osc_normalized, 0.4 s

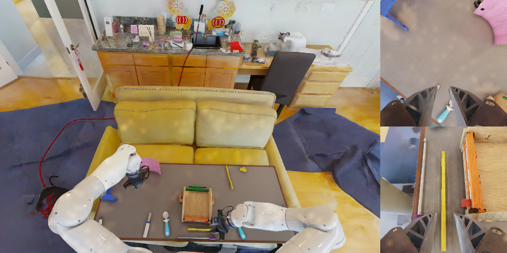R 268 -88 248, -1 50 -87, 100 2 0, 23. L 417 325 409, -1 0 -100, 73 -68 -1, 17. Camera -59 54 1451, 67 1 -74, 5 -100 3

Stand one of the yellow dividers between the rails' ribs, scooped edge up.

[-0.002, 0.049, -0.085, 0.000, 0.000, 0.000, 0.40, 0.000, 0.000, 0.000, 0.000, 0.000, 0.000, 0.60]
